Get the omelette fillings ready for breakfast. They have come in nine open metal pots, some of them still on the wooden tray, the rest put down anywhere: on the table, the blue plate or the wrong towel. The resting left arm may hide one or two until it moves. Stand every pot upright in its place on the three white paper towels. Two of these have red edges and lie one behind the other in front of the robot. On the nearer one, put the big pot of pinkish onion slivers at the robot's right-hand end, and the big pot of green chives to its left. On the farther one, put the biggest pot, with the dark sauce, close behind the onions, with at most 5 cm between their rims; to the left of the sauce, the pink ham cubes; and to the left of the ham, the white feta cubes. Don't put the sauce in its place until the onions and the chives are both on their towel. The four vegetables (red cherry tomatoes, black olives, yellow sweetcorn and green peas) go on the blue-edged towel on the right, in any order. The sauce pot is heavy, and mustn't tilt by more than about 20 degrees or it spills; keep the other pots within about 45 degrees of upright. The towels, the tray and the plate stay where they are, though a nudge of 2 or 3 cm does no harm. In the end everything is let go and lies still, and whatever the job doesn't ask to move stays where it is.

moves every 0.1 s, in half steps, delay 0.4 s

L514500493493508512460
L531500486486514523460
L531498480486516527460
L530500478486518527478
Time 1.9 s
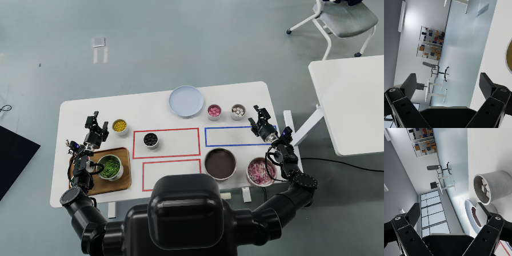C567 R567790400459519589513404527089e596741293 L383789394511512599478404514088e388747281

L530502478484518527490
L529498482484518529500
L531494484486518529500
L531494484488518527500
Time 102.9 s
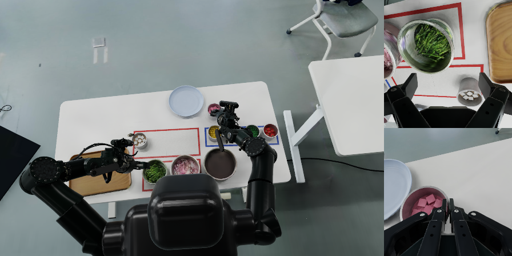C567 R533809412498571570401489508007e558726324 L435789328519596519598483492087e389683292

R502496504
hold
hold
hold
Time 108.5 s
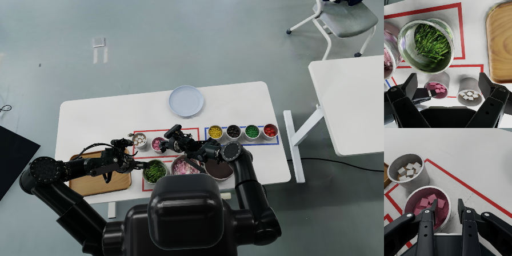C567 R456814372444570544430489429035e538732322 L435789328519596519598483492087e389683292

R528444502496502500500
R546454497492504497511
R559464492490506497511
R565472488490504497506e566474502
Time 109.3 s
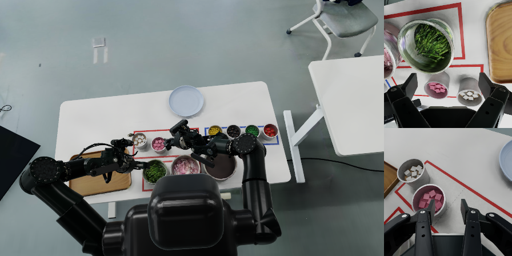C567 R466802369446574540429485432045e549720326 L435789328519596519598483492087e389683292

R565476488488506497500
R567478488490506497500
R565480486490504497500
R567484484488504497500
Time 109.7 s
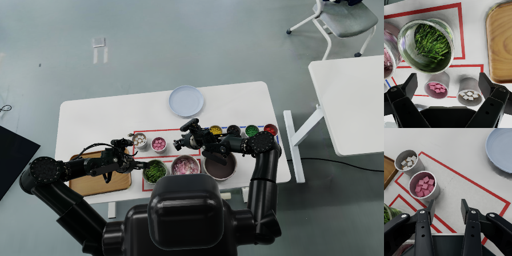C567 R479798365449578536426481435046e562715325 L435789328519596519598483492087e389683292

R567486484490506495500
R567488484490506495500
R567490482488506497500
R567492484488506497500
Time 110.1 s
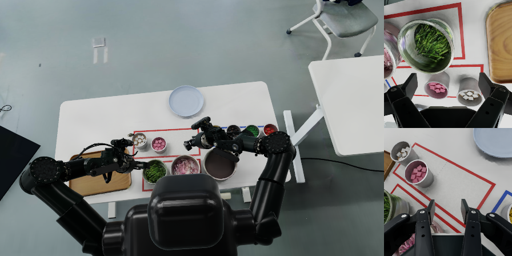C567 R494794361452583529424477440046e573709321 L435789328519596519598483492087e389683292

R567494484488506497500
R567494482488506497500
R567496482488506497500
R567498482488504497500
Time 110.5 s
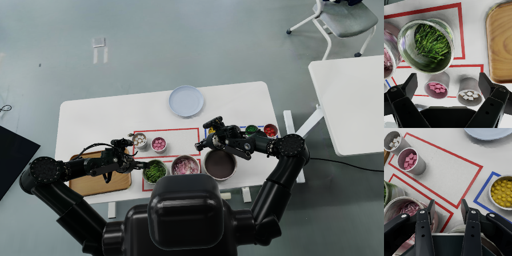C567 R507793357456586524421475445046e582705317 L435789328519596519598483492087e389683292

R567500484490504495500
R569500487490506495500
R567502484488506497500
R563504486490506497500
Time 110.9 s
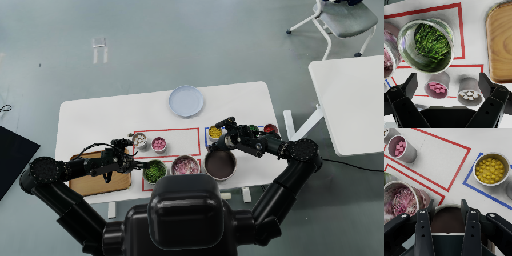C567 R520792352458589517419471449046e589702311 L435789328519596519598483492087e389683292

R553506489492506497500
R543506489492504497500
R524504494
R518504495
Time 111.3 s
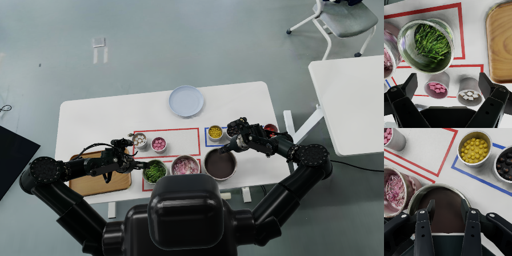C567 R532793349460591512417470454046e594700307 L435789328519596519598483492087e389683292

R518504493496502500500
R520506493
R516504495496502500500
R516504495
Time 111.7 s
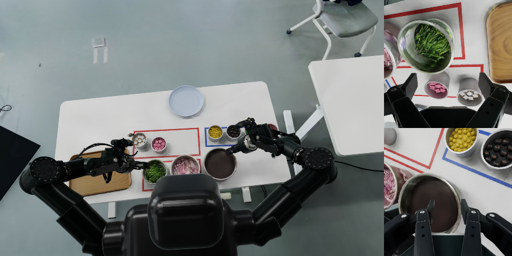C567 R539794348462592509415469457046e596700304 L435789328519596519598483492087e389683292

R516504495
R514504495498502498500
R512502495e496488502
R506500496e494488504
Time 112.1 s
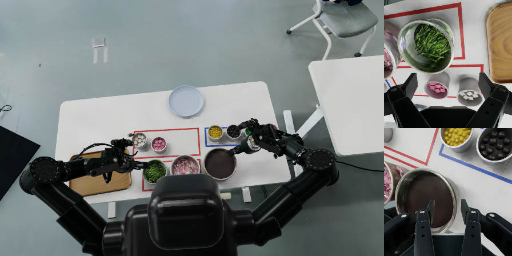C567 R543795347462592507415468458046e597700303 L435789328519596519598483492087e389683292

R500496504
R496498502
hold
hold
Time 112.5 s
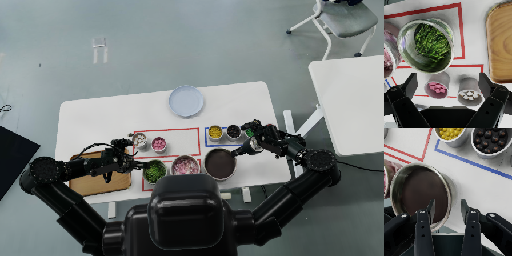C567 R546796345463593506414469460046e598699302 L435789328519596519598483492087e389683292

R490520497
R484542495498500500500
R487548489
R489542491
R490534493
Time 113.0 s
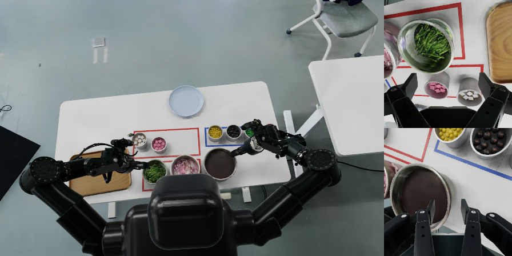C567 R545796346463593507414469459046e597699303 L435789328519596519598483492087e389683292

R493530491
R494522494
R496518496
R498510500500500500460
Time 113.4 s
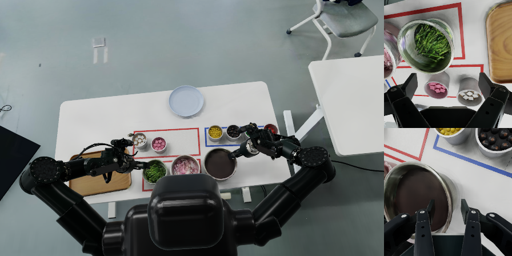C567 R543804345463593506414468460046e595703306 L435789328519596519598483492087e389683292

R500504498500500500460
R500502500500500500468
R498502498500500500487
R498500498500500500488
